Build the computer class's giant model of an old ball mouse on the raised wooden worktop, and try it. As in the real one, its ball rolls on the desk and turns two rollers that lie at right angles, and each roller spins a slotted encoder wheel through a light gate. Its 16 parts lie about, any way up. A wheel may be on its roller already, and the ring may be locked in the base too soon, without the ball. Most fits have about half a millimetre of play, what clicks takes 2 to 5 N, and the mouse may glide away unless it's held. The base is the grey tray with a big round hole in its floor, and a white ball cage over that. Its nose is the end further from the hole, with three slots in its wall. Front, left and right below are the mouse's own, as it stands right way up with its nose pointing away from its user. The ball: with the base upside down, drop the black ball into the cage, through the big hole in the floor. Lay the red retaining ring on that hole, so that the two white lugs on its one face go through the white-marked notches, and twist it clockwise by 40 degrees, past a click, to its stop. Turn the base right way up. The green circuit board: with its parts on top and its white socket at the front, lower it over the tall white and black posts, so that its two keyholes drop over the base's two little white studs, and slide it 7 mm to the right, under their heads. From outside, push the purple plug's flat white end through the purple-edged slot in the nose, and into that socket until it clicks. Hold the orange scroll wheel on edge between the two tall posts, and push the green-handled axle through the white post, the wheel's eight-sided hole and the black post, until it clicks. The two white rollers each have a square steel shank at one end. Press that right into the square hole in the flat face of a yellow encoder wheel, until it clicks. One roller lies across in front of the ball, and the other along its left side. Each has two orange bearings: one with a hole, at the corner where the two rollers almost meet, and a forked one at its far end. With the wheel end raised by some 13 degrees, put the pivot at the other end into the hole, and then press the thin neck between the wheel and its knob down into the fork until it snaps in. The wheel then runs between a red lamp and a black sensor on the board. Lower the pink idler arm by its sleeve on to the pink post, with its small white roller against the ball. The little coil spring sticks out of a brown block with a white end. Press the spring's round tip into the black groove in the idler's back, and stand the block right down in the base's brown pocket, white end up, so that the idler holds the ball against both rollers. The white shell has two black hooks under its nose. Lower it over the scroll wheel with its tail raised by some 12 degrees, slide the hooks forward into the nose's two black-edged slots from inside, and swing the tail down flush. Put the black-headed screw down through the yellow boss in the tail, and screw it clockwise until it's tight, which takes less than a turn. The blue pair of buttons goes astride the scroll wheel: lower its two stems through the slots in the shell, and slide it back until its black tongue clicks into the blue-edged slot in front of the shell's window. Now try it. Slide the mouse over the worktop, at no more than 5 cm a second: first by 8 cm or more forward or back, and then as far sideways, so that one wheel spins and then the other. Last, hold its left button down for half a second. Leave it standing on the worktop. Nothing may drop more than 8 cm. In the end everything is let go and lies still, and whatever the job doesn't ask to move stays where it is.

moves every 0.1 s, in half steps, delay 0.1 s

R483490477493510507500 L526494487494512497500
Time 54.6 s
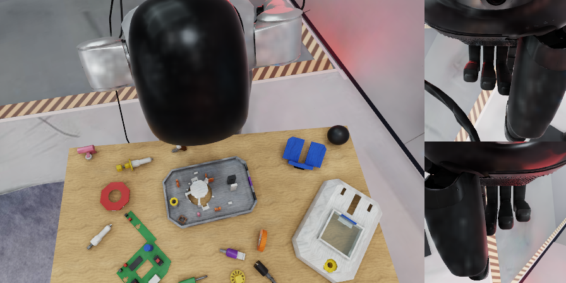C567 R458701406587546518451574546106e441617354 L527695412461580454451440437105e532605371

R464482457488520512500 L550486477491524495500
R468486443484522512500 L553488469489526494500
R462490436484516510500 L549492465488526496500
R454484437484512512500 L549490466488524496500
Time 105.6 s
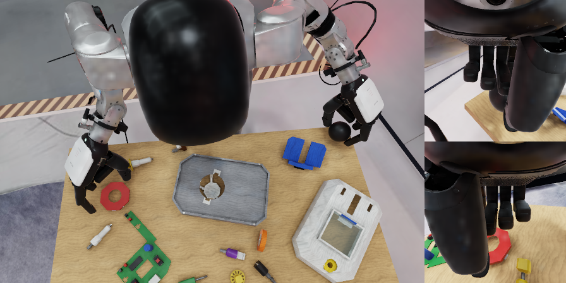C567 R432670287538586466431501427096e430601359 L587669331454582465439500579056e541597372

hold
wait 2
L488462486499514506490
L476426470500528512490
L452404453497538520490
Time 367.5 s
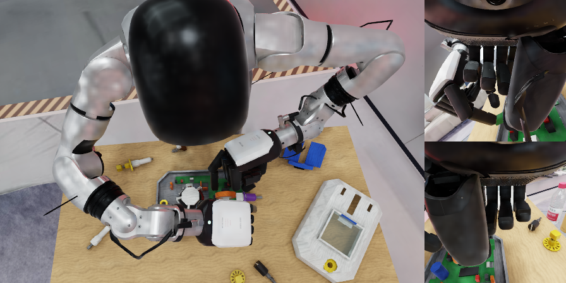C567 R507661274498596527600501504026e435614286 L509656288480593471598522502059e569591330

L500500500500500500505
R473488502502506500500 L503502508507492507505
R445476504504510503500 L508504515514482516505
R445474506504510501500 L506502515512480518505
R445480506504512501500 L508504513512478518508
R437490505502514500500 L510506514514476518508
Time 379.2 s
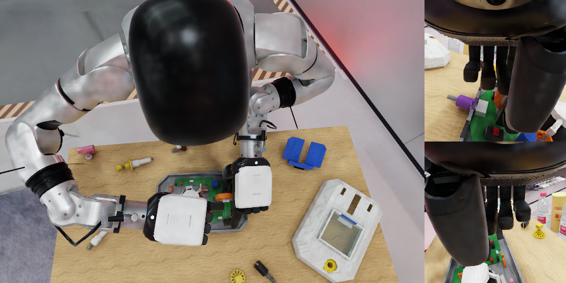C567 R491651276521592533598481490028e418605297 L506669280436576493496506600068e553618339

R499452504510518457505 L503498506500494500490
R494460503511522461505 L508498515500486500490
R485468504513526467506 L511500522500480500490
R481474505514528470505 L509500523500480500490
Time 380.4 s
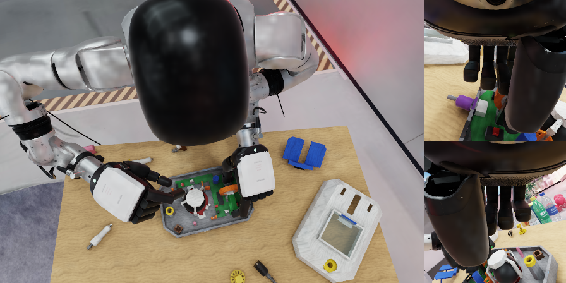C567 R474648286572565526562458434030e409597321 L509669285438576481477506597068e546619348

R446530527511526508505 L495500503
R445532533513524508505 L495500503
R443532532513524510500 L495500503
R438536538514524512500 L497500504e492498513
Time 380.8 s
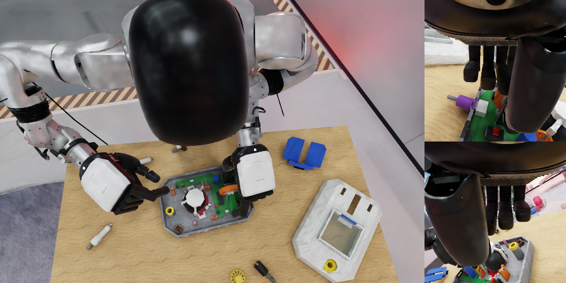C567 R466652288573566518552463423030e408595328 L509669286438576481477506597068e546619349

R440536542516524512500 Le492498513
R439536544514522512500
R435538545514522514500
R433538549516522514500
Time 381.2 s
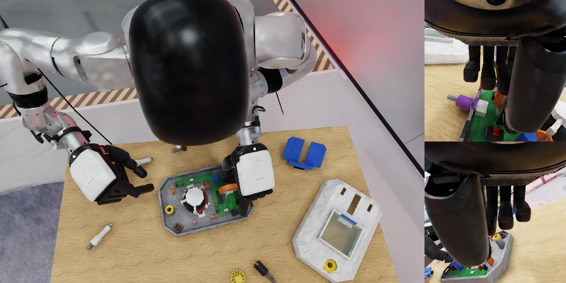C567 R455657292570570511543470415030e409593334 L509669286438576481477506597068e545618350

R432538551518522517500
R430538553518522517500
R432536551516522516500
R451530544514514514500
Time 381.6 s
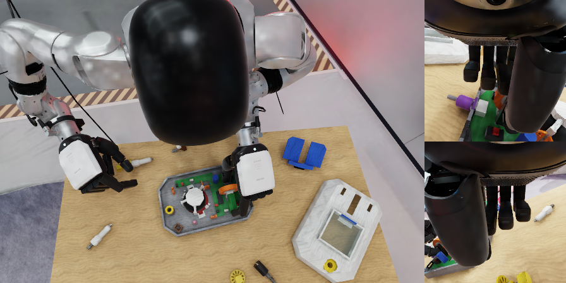C567 R444662297565576505533478408030e410592338 L509669286438576481478506597068e545618350

R459524545512512512500
R462522543512510512500
R460524543512512512500 Le491500509
R464522539513510510500 Le491500509
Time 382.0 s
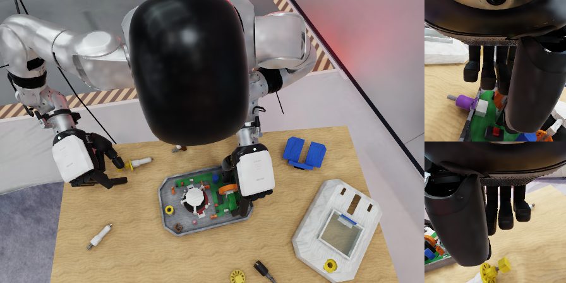C567 R438665300561579502527482405030e411592340 L509669286438576481478506597068e545618351

R470518538511508508500
R476516539511506508500
R481516538511506506500
R483516538511506506500
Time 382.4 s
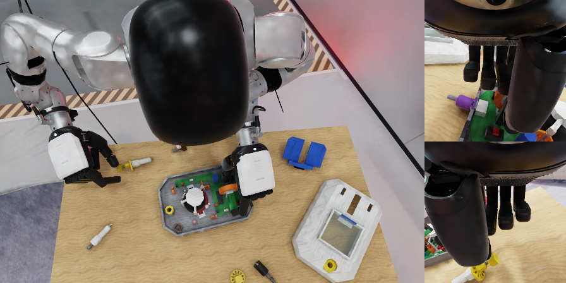C567 R433666301558582501524484404030e411592341 L509669286438576481477506597068e544618352

R479516537513506506500
R483514538511504506500
R487512537512504504500
R491512535512502502500
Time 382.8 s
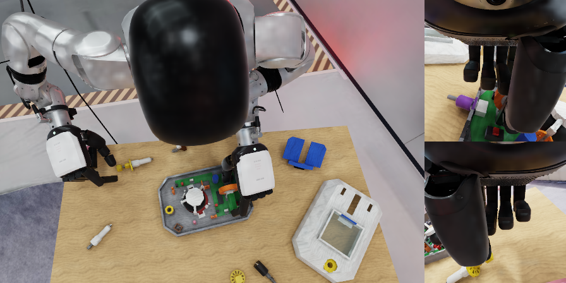C567 R431667301556583500522485403030e412592341 L509669286438576481478506597068e544618352

R493510535512502502500
R495510534512502502500
R498508532510500501500
R496508532510500501500
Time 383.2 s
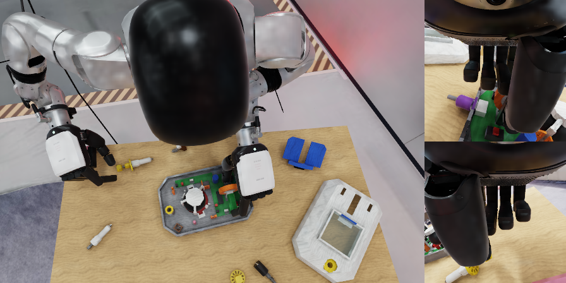C567 R431667302556583500521486403030e412592341 L509669286438576481478506597068e544618352

R496508526508500501500
R498504518
R499502510
R501500506
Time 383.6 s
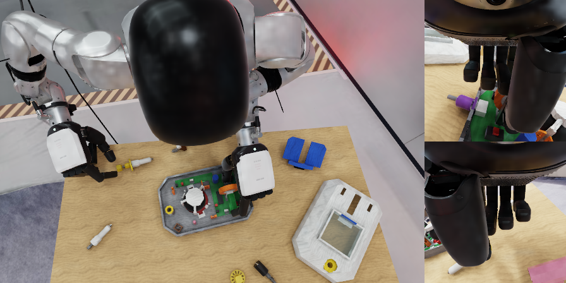C567 R430668305555583503521490403030e412592342 L509669286438576481478506597068e544618352

hold
hold
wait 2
R504512499504498501500
R506522497506498503500
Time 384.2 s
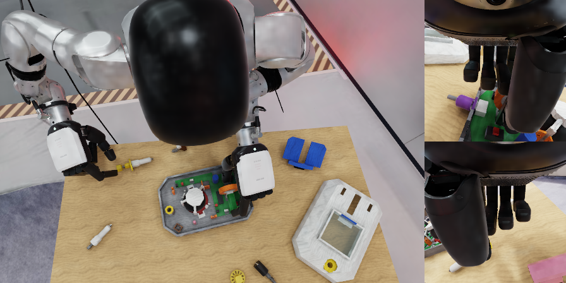C567 R430669306555583504521490403031e412592342 L509669286438576481478506597068e544618352

R506526497506498503500
R503522494504498503500
R503516496
R500516500504500503496
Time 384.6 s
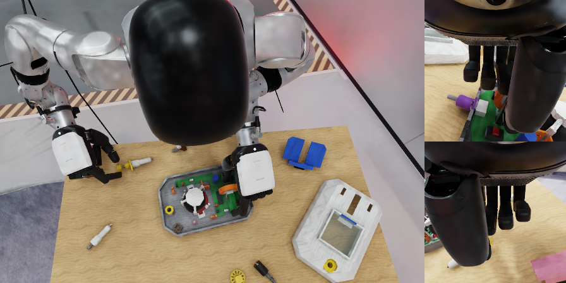C567 R432672306555583507523493403031e412594341 L509669286438576481478506597068e544618352

R500516498
R501516496
R503518496
R500514500
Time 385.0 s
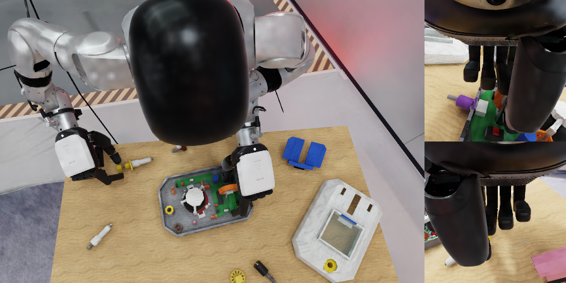C567 R432674305554584508523494403031e412595341 L509669286438576481478506597068e544618352

R500510502
R498504502
R500504500500498500471
R498502498500498500471
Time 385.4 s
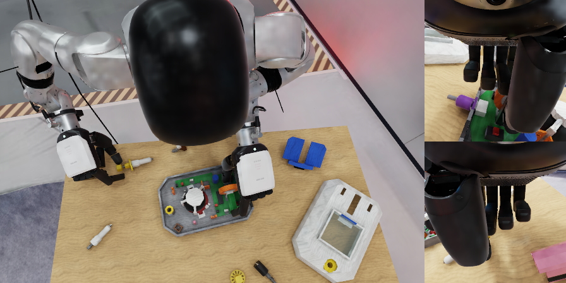C567 R432676306554584508523495403022e412596341 L509669286438576481478506597068e544618352

R500502498500498500492
R500500498500500502492
R500500498500500502492
hold
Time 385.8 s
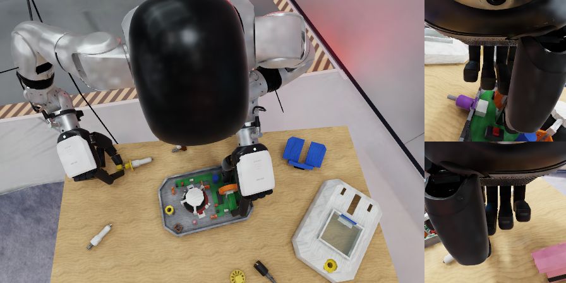C567 R433676306554584508523494403014e412597341 L509669286438576481478506597068e544618352

hold
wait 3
R498488500
R498476500
R502464498
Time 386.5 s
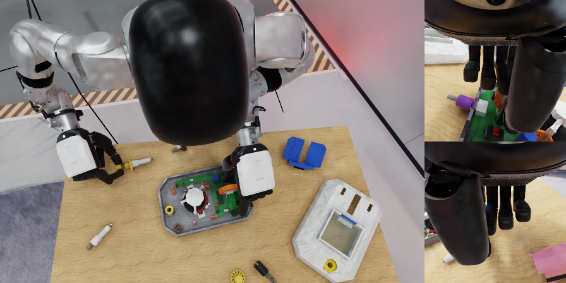C567 R432675306553584509523495403014e412595341 L509669286438576481478506597068e544618352

R505460493
R506472489
R505486491
R505494493
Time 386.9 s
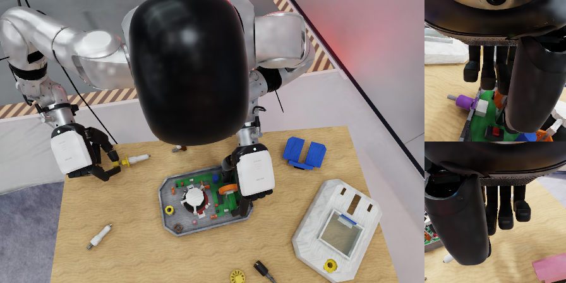C567 R432670306553584508523495403014e412590342 L509669286438576481478506597068e544618352

R504496499
R504498499
R504498499
R504498499
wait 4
R524488514494500499492
R548478529488500500492
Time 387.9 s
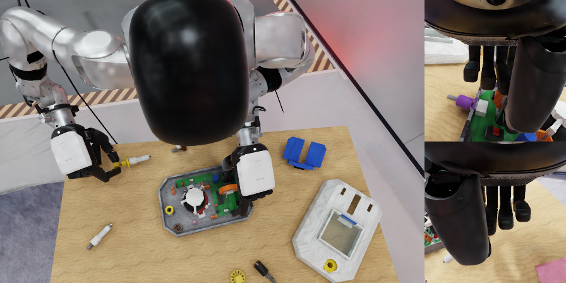C567 R433669306554584508523494403014e412590343 L509669286438576481478506597068e544618352

R565472539484500502492
R549480525486498502492
R554478516485500504492
R564474517487502504492
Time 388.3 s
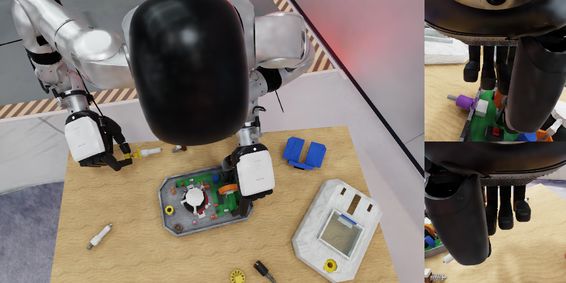C567 R441665310553585500521486403014e417586351 L509669286438576481478506597068e544618352

R578468519485508504492
R559476512490502503492
R556480488493506505492
R559480468499510506492
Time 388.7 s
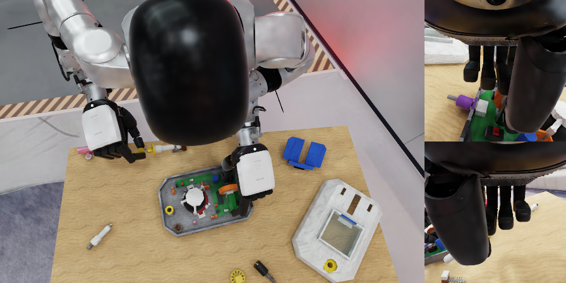C567 R451661312551586492518480404014e425583359 L509669286438576481478506597068e544618352

R567474451499518506492
R549482465499510504492
R539490455506506503492
R534498442514506502492
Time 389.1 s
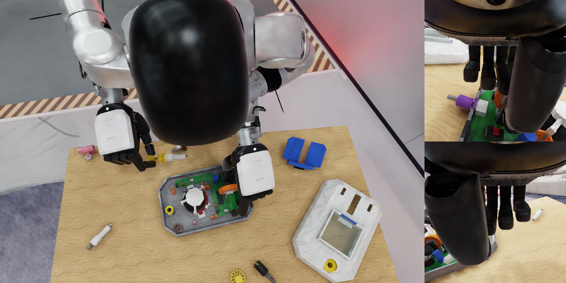C567 R459658306547587488510481402014e432582364 L509669286438576481478506597068e544618352

R537494424514510500492
R535500424518506499492
R533504436521500497492
R525504453519500497492
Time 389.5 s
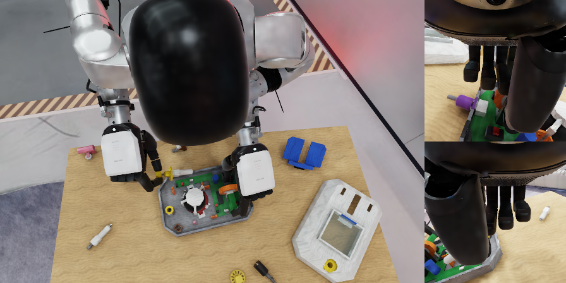C567 R464659294546589495507491401014e434589364 L509669286438576481478506597068e544618352

R518508472515498496492
R515512478511496495492
R514508484507496495492
R505510491e509524495
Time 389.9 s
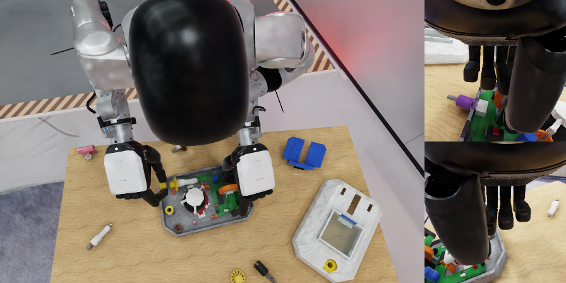C567 R467662289548588504509500400014e433600361 L509669286438576481478506597068e544618352

R503512496e512514502
R503510494
R507502493
R507500491494500497492
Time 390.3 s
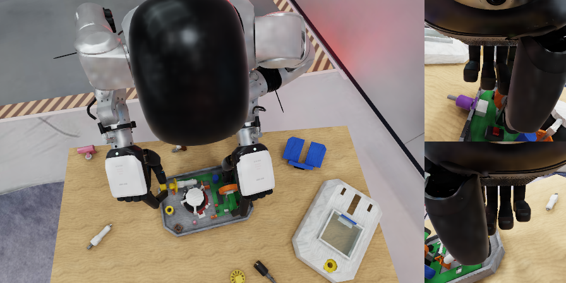C567 R466666290548588507508503400014e433602361 L509669286438576481478506597068e544618352

R508502489495498495492
R507506491497498495492
R507504491
R507498491
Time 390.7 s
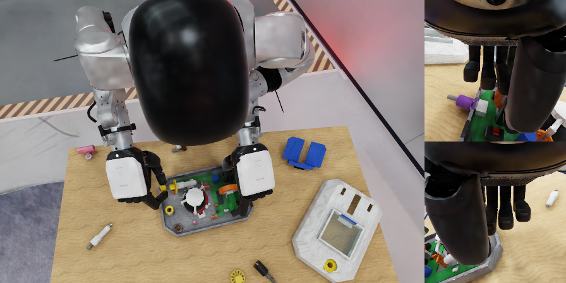C567 R466668289549587507509503400014e433604360 L509669286438576481478506597068e544618352

R507494493
R505494493
R505494493
R505494493e510504503
R505494495
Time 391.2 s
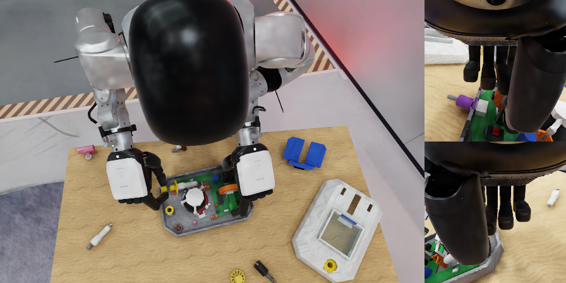C567 R466668289550587506509502400014e433604360 L509669286438576481478506597068e544618352

R505494495
R505494497
R505494497
R505494497
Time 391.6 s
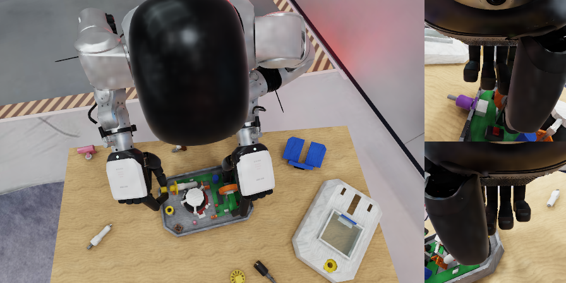C567 R466668289550586506509502400014e434605360 L509669286438576481478506597068e544618352

R502496498
hold
hold
hold
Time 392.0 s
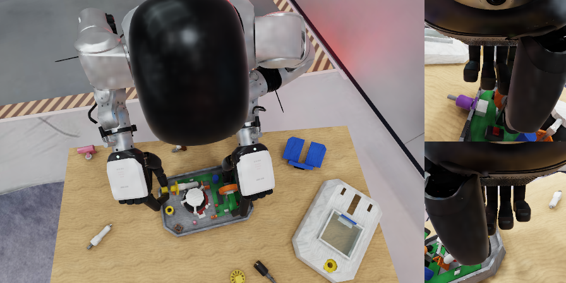C567 R467668288550586506509501400014e434605360 L509669286438576481478506597068e544618352

hold
R500502500500502500492
R502502500500504500492
R504500503498506500492
R504500503498506500492
hold
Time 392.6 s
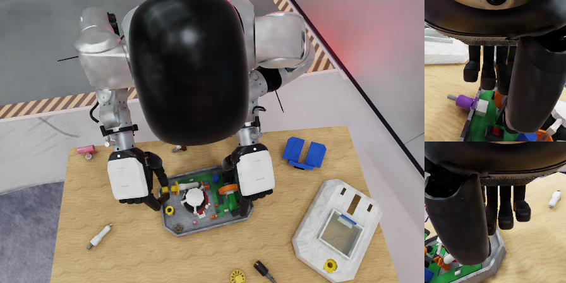C567 R467668288550586504507501400014e435605360 L509669286438576481478506597068e544618352

hold
hold
hold
R504502501
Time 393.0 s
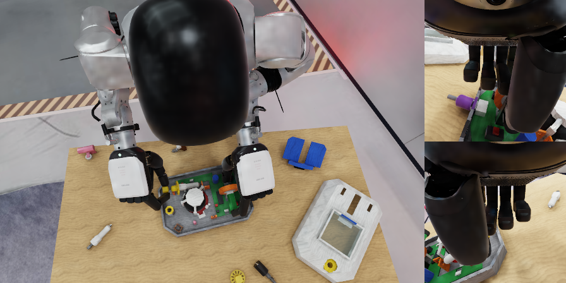C567 R467668288550587503506500400014e436604361 L509669286438576481478506597068e544618352

R506502501
R508500503
R508500501
R508500501
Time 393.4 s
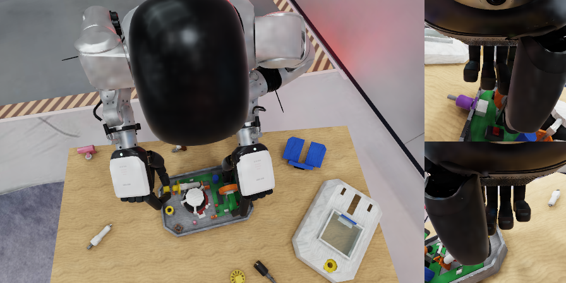C567 R468668289550587503506500400014e436604361 L509669286438576481478506597068e544618352

R508502501
R506500501
R504500499
hold
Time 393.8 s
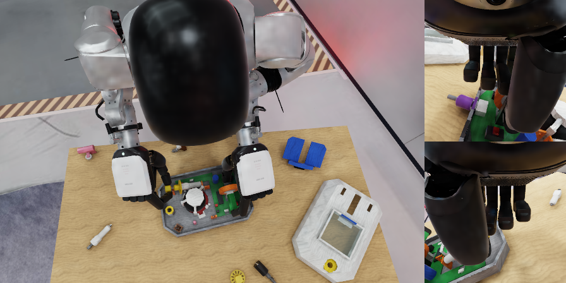C567 R469668289550587503506500400014e437605361 L509669286438576481478506597068e544618352

hold
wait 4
R500506500503500494492
R500512500504500486492
R500518500507500481492
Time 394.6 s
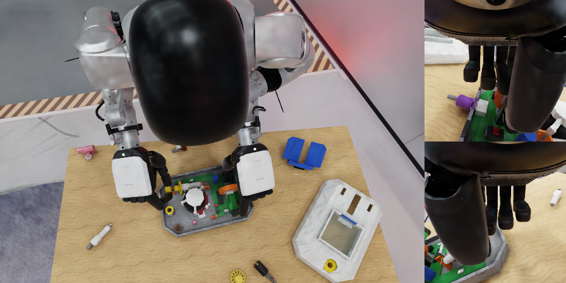C567 R469669289551586503506501400014e437605361 L509669286438576481478506597068e544618352

R500516502505500478492
R500516502505500478492
R498516502505500478492
R497514504506500483492
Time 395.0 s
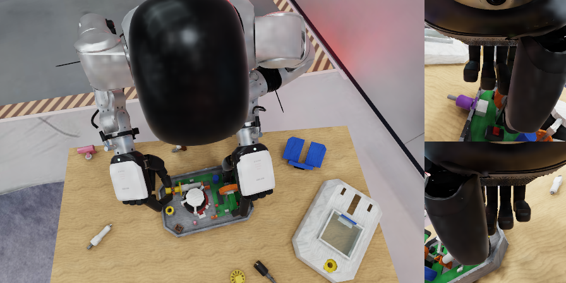C567 R469672289560580506506503400014e433607358 L509669286438576481477506597068e544618352

R495512505506500489492
R493510507505500495492
R493512507505500497492
R493508507
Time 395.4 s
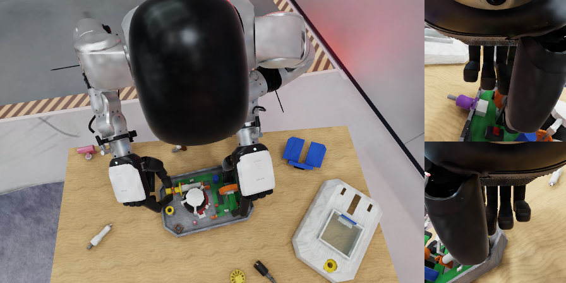C567 R469673289565575507506504400014e431608356 L509669286438576481478506597068e544618352

R493508507
R497504504502498498492
R500500500
hold
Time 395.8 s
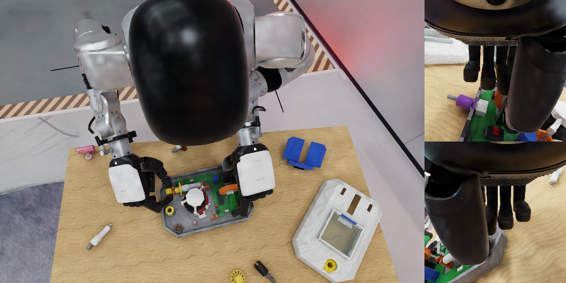C567 R469673288566574507506504400014e431608356 L509669286438576481477506597068e544618352

hold
hold
hold
hold
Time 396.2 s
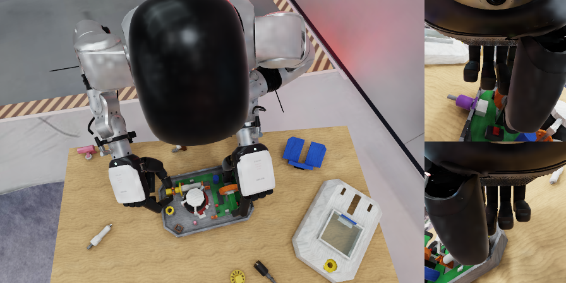C567 R469673288567574508506505400014e430609356 L509669286438576481477506597068e544618352

hold
hold
hold
R500502502498500500514 L500500500500500500514
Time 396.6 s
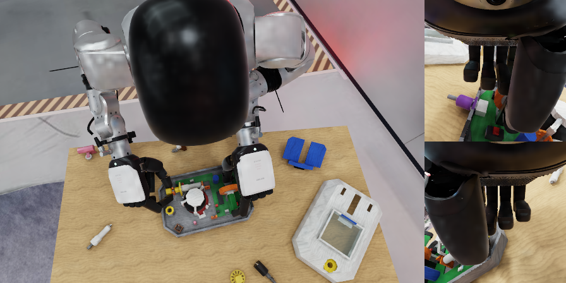C567 R469673289567574508507505400014e430609355 L509669286438576481477506597068e544618352

R500502500
R500500500500500500521 L500500500500500500509
R498502500500500500514
R498500498500502500509
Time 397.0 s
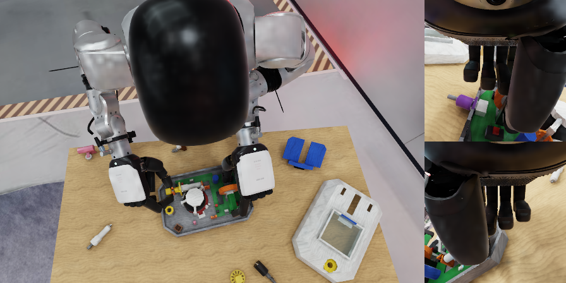C567 R469673289567574509507505400021e430609355 L509669286438576481478506597069e544618352

R496500497498502500505
R498498498498502500505
R498500498500502500505
R492490499500500500505 L502500500500500500514
